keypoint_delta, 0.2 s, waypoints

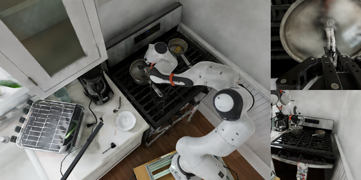R 59 1023 689, -21 93 29, -81 0 -59, 13. Camera 1198, 0 90 44, 100 0 0

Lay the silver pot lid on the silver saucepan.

R510466509492500493513500510
